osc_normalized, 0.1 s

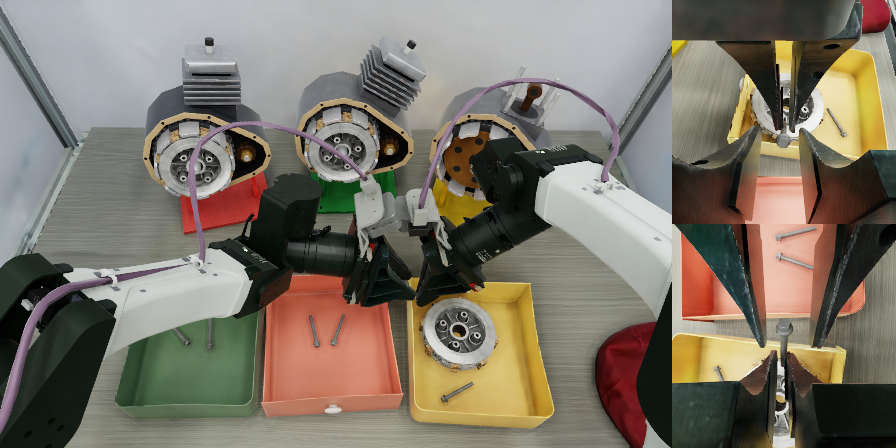R 332 -118 120, -15 74 -66, 99 7 -15, 4. L 336 -92 142, 2 -97 -22, -99 -6 15, 31. Camera 4 0 709, 60 1 -80, 2 -100 0

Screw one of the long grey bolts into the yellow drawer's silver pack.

[0.000, 0.000, 0.000, 0.000, 0.000, 0.000, 1.00, 0.000, 0.000, 0.000, 0.000, 0.000, 0.000, 0.43]
